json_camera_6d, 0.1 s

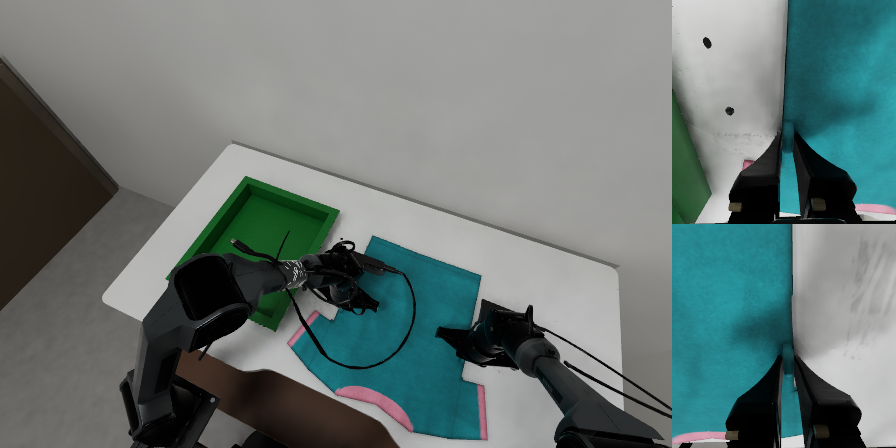R 288 289 729, 0 51 86, 91 35 -21, 12. L 18 193 792, 2 53 85, 92 32 -22, 12. Camera 788, 0 -53 -84
{"right": {"position": [0.288, 0.289, 0.729], "rotation": [0.409, -0.787, 0.462, 0.913, 0.351, -0.210], "gripper": 0.012}, "left": {"position": [0.018, 0.193, 0.792], "rotation": [0.391, -0.786, 0.479, 0.920, 0.324, -0.221], "gripper": 0.012}}

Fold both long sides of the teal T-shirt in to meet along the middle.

{"right": {"position": [0.287, 0.292, 0.729], "rotation": [0.414, -0.780, 0.469, 0.910, 0.357, -0.210], "gripper": 0.000}, "left": {"position": [0.017, 0.194, 0.793], "rotation": [0.399, -0.784, 0.475, 0.917, 0.333, -0.221], "gripper": 0.000}}
